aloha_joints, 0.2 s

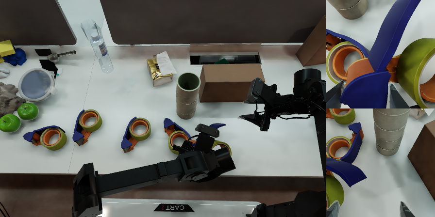R joints -11 90 91 -78 -42 -71, 329 -246 243, 28 64 -72, 91 -41 -1, 59. L joints -73 112 98 -56 -38 -44, 229 -90 148, 62 -8 -78, -32 -94 -15, 41. Camera -2 5 852, 48 3 -88, 2 -100 -3
[-1.271, 1.959, 1.713, -0.972, -0.655, -0.762, 0.48, -0.187, 1.576, 1.590, -1.367, -0.741, -1.235, 0.70]

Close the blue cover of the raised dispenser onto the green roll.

[-1.352, 2.017, 1.708, -0.916, -0.847, -0.694, 0.00, -0.191, 1.573, 1.596, -1.360, -0.748, -1.229, 0.70]
